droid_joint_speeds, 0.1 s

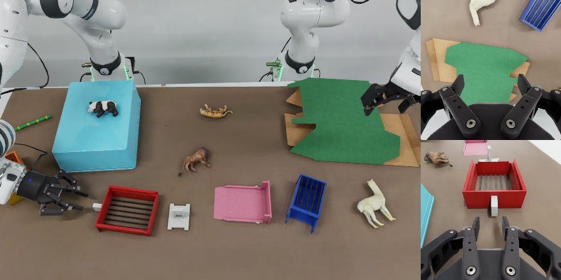R joints -12 36 -6 -101 67 105 -133, 647 -376 39, 14 86 -50, 99 -17 -2, 40. L joints -1 1 0 -99 2 94 0, 538 445 291, -11 3 -99, 3 -100 -4, 88. Camera 1052 -30 889, -59 4 -81, 4 100 2

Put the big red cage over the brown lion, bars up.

[0.00, -0.01, 0.00, -0.03, 0.02, 0.02, -0.01, 0.55, 0.00, 0.00, 0.00, 0.00, 0.00, 0.00, 0.00, 0.00]
